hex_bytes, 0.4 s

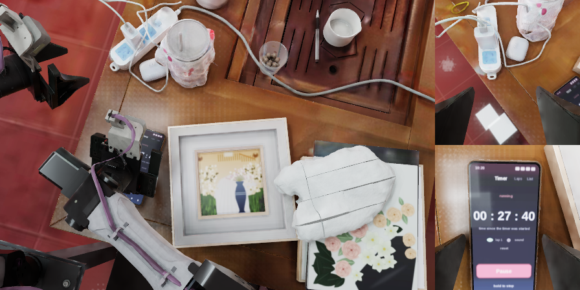R -175 811 118, 20 77 60, 96 -3 -29, 87. L -266 661 279, 73 42 54, 60 -1 -80, 71. Camera 833, 0 98 19, 100 0 0

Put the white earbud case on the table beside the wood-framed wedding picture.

7DD80282A800800800000800800800800800800321
